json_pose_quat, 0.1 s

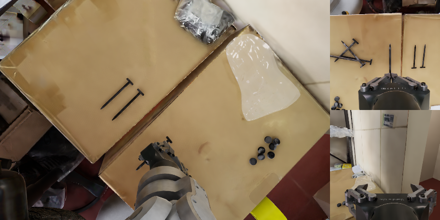R 420 -334 205, 93 27 -25, 27 -96 0, 102. L 496 70 102, 21 -11 -97, 72 69 7, 3. Camera 596 150 729, -5 -12 -99, 1 -99 12
{"right": {"position": [0.420, -0.334, 0.205], "rotation": [0.086, -0.784, -0.108, -0.605], "gripper": 0.102}, "left": {"position": [0.496, 0.070, 0.102], "rotation": [0.118, 0.391, 0.913, -0.011], "gripper": 0.003}}

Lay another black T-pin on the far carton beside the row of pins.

{"left": {"position": [0.553, 0.111, 0.096], "rotation": [0.113, 0.386, 0.915, 0.020], "gripper": 0.000}}
